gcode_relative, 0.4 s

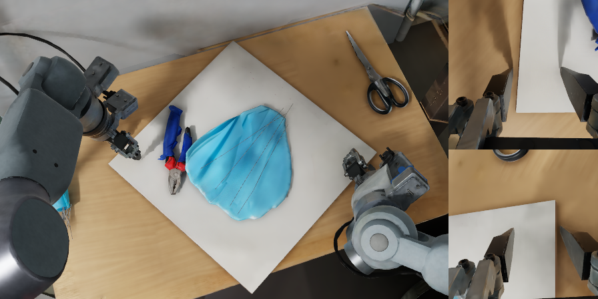R 502 -323 23, 64 -27 -72, -71 -57 -42, 47. L 641 108 17, -3 -24 -97, -77 -61 18, 47. Camera 166 46 1143, 35 -10 -93, -27 -96 0

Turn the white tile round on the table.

T1 G91 G1 X3.2 Y2.8 Z-0.2 A-0.2 B0.5 C0.4 S46.2
T2 G91 G1 X-12.1 Y-5.9 Z-2.0 A0.7 B0.9 C-0.5 S45.9
